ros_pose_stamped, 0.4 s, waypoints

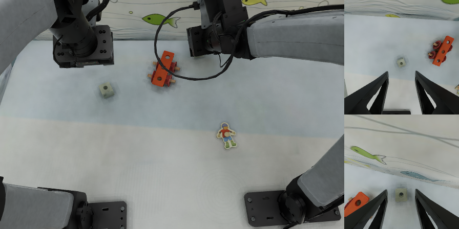R 428 -70 63, 64 16 -75, 22 -98 -2, 56. L 317 184 134, 25 0 -97, 3 -100 0, 55. Camera -8 50 574, 40 -5 -92, -7 -100 3
right_pose: {position: {x: 0.4279, y: -0.0698, z: 0.0632}, orientation: {x: -0.930, y: -0.099, z: -0.350, w: 0.049}}
right_gripper: {position: 0.0561}
left_pose: {position: {x: 0.3172, y: 0.1841, z: 0.1344}, orientation: {x: -0.992, y: -0.015, z: -0.126, w: 0.000}}
left_gripper: {position: 0.0554}

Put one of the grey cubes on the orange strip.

right_pose: {position: {x: 0.4250, y: -0.0710, z: 0.0586}, orientation: {x: -0.932, y: -0.099, z: -0.346, w: 0.045}}
right_gripper: {position: 0.0559}
left_pose: {position: {x: 0.3018, y: 0.2308, z: 0.1335}, orientation: {x: -0.981, y: -0.076, z: -0.177, w: 0.008}}
